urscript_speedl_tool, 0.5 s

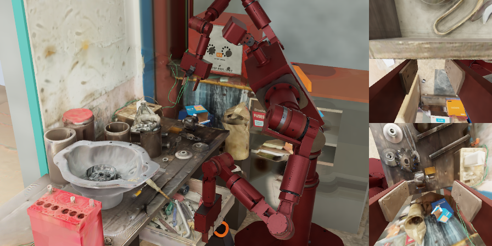R 23 844 2060, -30 95 -7, -78 -20 59, 60. L 84 1126 1318, 0 100 0, 44 0 90, 37. Camera 1090, 0 45 89, 100 0 0

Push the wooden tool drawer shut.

speedl(in_tool([0.031, -0.012, 0.045, 0.08, -0.08, -0.08]), a=5) # right
rq_move(76) # right
speedl(in_tool([0.039, 0.000, 0.001, 0.00, 0.05, 0.02]), a=5) # left
rq_move(128) # left
